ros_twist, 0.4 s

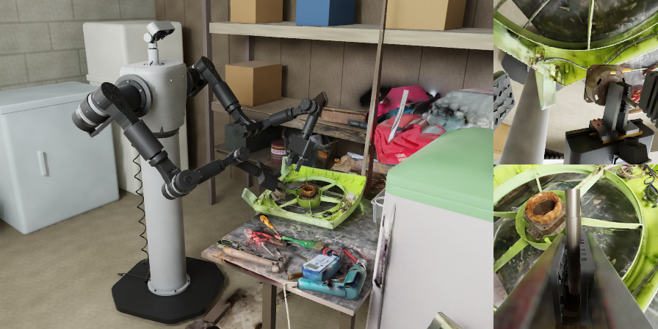R 551 122 155, 65 51 -55, 49 -85 -21, 7. L 567 224 218, -28 -31 -91, 69 -72 3, 80. Camera 1031 -1677 936, -32 88 -34, 94 34 0

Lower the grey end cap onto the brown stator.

right_twist: {linear: {x: 0.020, y: 0.049, z: 0.013}, angular: {x: 0.02, y: -0.27, z: 0.27}}
right_gripper: {position: 0.000}
left_twist: {linear: {x: 0.021, y: -0.047, z: -0.027}, angular: {x: -0.04, y: 0.07, z: 0.15}}
left_gripper: {position: 0.080}
